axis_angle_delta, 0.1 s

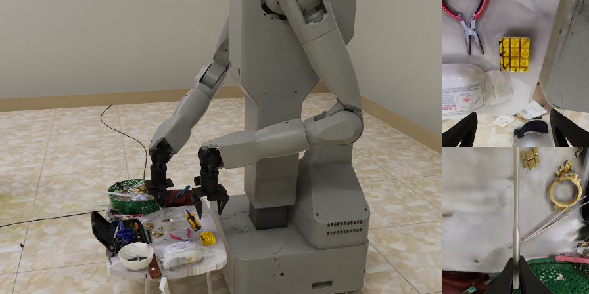R 407 -86 59, 2 -5 -100, 99 12 2, 6. L 259 159 126, 0 0 -100, -99 -16 0, 69. Base. Camera 554 1694 937, -20 -92 -34, -98 21 0

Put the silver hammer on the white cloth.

right position: -2.0 -1.1 0.1; rotation: -0.28 0.35 0.89 0.4; gripper: 0.0
left position: 0.0 0.0 0.0; rotation: -0.58 0.04 0.81 0.1; gripper: 7.0
base: 0.0 0.0 0.0
